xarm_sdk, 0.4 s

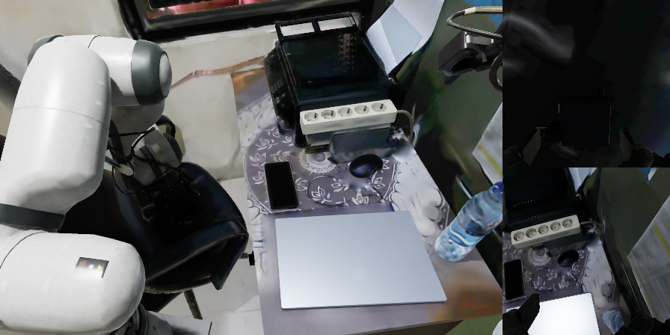R 351 -236 407, 50 1 -87, -1 -100 -2, 89. L 499 447 -210, -6 -9 -99, 88 -47 -1, 89. Camera -101 -4 712, 64 18 -75, 17 -98 -9
right.set_servo_cartesian([351.4, -236.1, 406.8, -178.6, -30.0, -1.3])
right.set_gripper_position(850)
left.set_servo_cartesian([498.9, 447.1, -210.1, -179.4, 6.2, 61.8])
left.set_gripper_position(850)

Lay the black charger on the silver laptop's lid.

left.set_servo_cartesian([504.9, 450.2, -238.3, -179.5, 5.2, 62.4])
